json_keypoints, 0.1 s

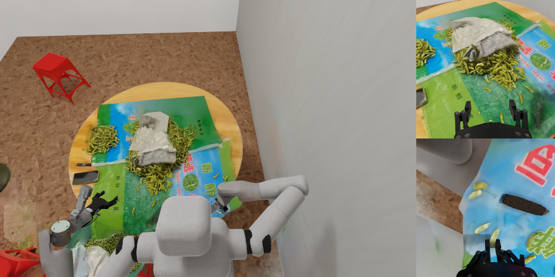R 231 -141 36, 5 6 -100, 82 57 8, 10. L 258 418 243, 73 -35 -59, -41 -91 2, 70. Camera -83 -47 1302, 52 -3 -85, -6 -100 0
{"right": {"points": [225.5, -148.5, 155.3, 219.2, -149.2, 34.6, 243.6, -132.5, 36.9]}, "left": {"points": [170.5, 459.8, 313.6, 239.6, 377.0, 244.3, 276.9, 458.9, 242.1]}}

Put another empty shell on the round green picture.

{"right": {"points": [264.8, -116.5, 161.5, 260.1, -117.3, 40.9, 280.9, -102.2, 42.7]}}
